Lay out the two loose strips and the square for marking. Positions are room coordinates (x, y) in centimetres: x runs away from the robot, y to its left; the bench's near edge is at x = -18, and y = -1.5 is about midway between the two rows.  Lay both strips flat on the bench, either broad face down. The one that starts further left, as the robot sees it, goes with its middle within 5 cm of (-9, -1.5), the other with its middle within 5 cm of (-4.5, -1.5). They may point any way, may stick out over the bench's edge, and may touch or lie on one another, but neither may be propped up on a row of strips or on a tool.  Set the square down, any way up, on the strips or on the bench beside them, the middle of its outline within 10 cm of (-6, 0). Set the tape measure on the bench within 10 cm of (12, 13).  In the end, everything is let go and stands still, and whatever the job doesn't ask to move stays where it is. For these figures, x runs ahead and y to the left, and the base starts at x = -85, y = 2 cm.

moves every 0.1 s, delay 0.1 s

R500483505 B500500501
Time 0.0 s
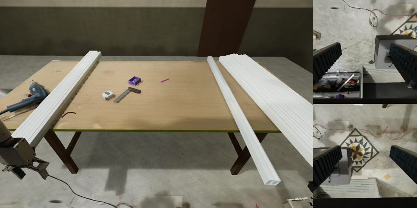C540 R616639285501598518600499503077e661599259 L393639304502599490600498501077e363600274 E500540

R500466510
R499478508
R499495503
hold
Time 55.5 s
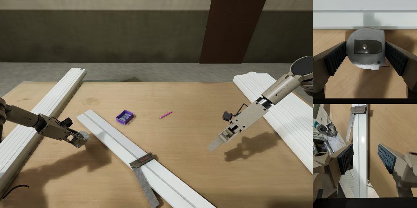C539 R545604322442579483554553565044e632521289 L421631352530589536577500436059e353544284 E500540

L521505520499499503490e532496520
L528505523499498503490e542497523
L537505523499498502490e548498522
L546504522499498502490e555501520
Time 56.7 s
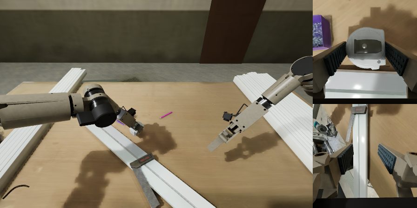C539 R546604322441579483554553565044e632521289 L481633369528589537579500438059e411548297 E500539

L508500499e506501499
hold
hold
hold
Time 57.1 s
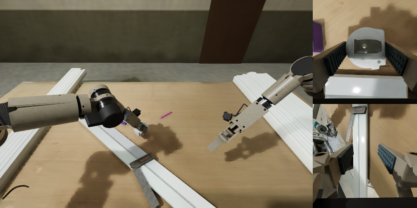C539 R545604322442579483554553565044e632521289 L483633368528589537579500438059e415549297 E500539

hold
L500504500
L500509500
L500510500500500499490
L500510500
L499510500
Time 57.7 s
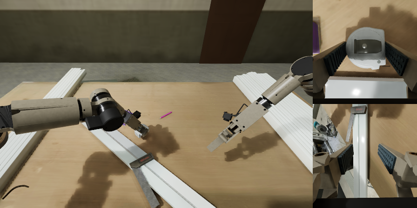C539 R545604322442579483554553565044e632521289 L483637368529588537579500438059e415551297 E500539

L500510500
L500508500
L500506500
L500505500
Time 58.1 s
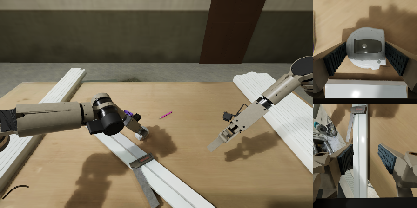C539 R545604322442579483554553565044e632521289 L483641368529588537579500438059e415553297 E500539

L500505500
L500504500
L500503500
L500501500501499500518
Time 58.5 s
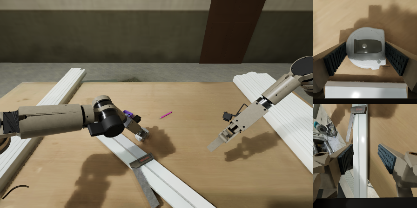C539 R545604322442579483554553565044e632521289 L483643368529588537579500438059e415554297 E500539

L500500500501499500518
L499500501500500500515
hold
hold
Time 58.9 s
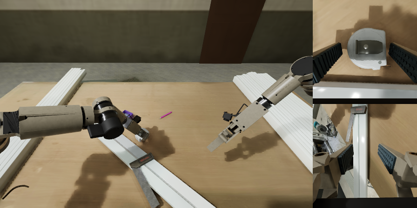C539 R545604322442579483554553565044e632521289 L483643368529588537579500439075e415553297 E500539

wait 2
L499495499
L498491497
L495485495
L493480493
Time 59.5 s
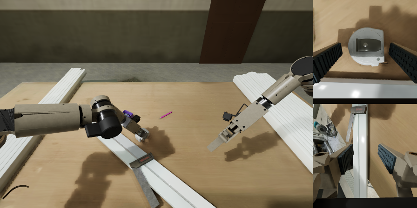C539 R545604322442579483554553565044e632521289 L482640366529588537579500439075e412549297 E500539

L490473492
L487468492
L486467493
L486468493
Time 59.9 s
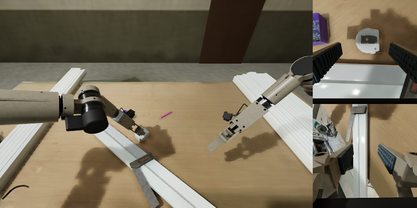C539 R545604322442579483554553565044e632521289 L476627363529588537579500439075e405539296 E500540

L489475495
L492482497
L496491499
L500498500
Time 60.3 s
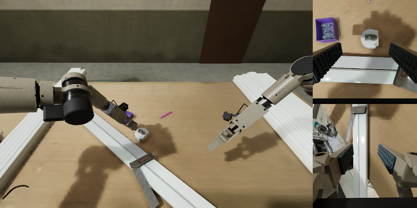C539 R545604322442579483554553565044e632521289 L473619361529588538579500439075e400533294 E500540

hold
hold
hold
hold
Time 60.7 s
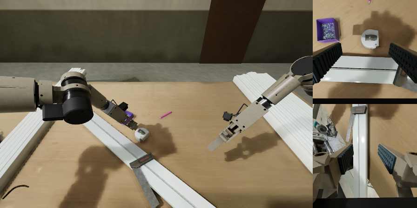C539 R545604322442579483554553565044e632521289 L473619361529588538579500439075e400533294 E500540

hold
hold
hold
hold
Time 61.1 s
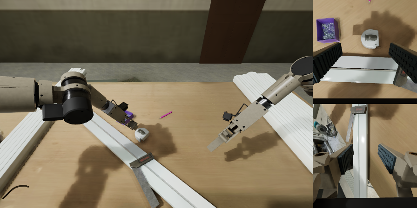C539 R545604322442579483554553565044e632521289 L473619361529588538579500439075e400533294 E500540

hold
hold
hold
hold
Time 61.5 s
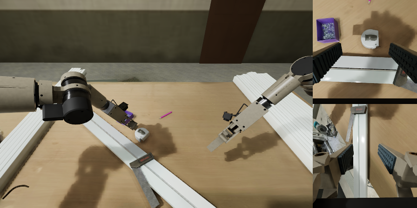C539 R545604322442579483554553565044e632521289 L473619361529588537579500439075e400533294 E500540

done
